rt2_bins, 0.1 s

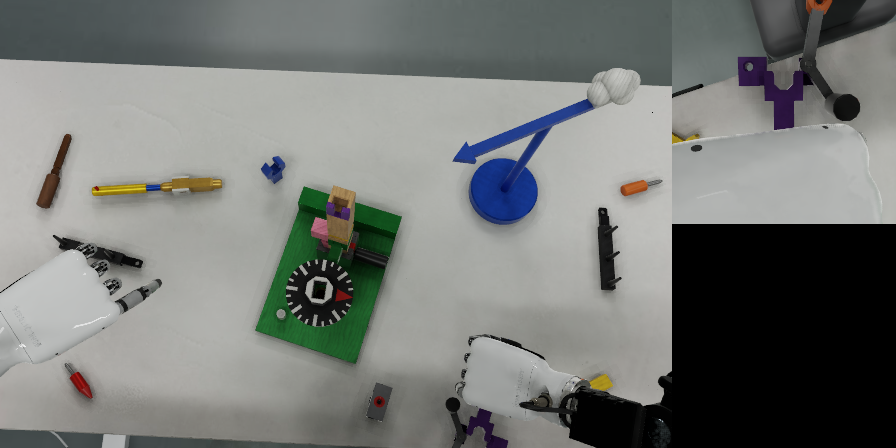R 265 -186 41, -21 -4 -98, 29 95 -10, 15, tips -42 133 182, -43 172 195, -48 131 147, -67 136 137, -87 143 129. L 317 244 226, 23 -27 -93, 49 -80 35, 90, tips 16 84 192, 13 196 195, 28 130 154, 49 134 148, 71 139 144. Camera 195 9 956, 30 2 -96, 6 -100 0

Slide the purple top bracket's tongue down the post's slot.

0 134 131 142 126 128 127 255 128 128 128 128 128 128 128 128 128 128 128 128 128 128 128 128 128 128 128 128 128 14 128 128 128 128 128 128 128 128 128 128 128 128 128 128 128
